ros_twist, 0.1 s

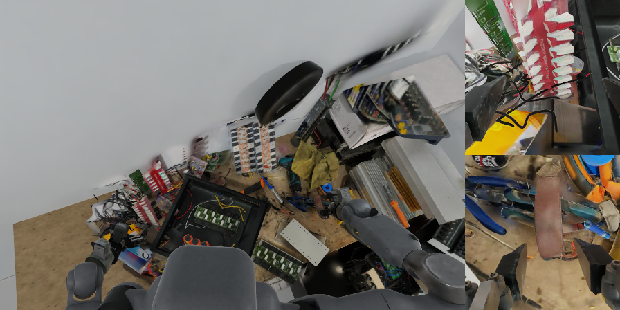R 456 -414 76, 33 11 -94, 30 -96 -1, 48. L 301 333 188, 78 -21 -59, -27 -96 -2, 88. Camera 0 -32 1351, 48 2 -88, 8 -100 2

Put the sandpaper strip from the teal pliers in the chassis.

right_twist: {linear: {x: 0.028, y: 0.020, z: -0.076}, angular: {x: 0.01, y: 0.00, z: -0.03}}
right_gripper: {position: 0.048}
left_twist: {linear: {x: 0.000, y: 0.000, z: 0.000}, angular: {x: 0.00, y: 0.00, z: 0.00}}
left_gripper: {position: 0.088}
